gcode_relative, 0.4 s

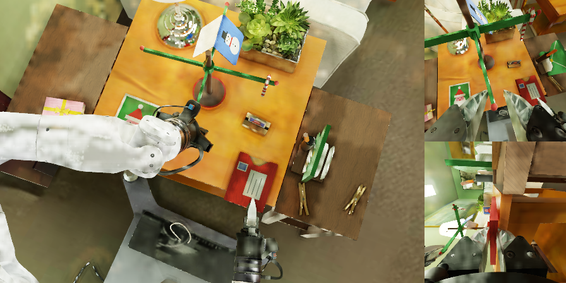R 375 -112 11, 95 31 -4, -4 -1 -100, 12. L 468 92 246, 45 -8 -89, -17 -99 1, 29. Camera 224 -60 1336, 20 9 -98, 39 -92 0

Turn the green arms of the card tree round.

T1 G91 G1 X0.0 Y0.0 Z0.0 A0.0 B0.0 C0.0 S0.0
T2 G91 G1 X1.9 Y-9.4 Z-0.2 A0.0 B0.1 C1.7 S28.4
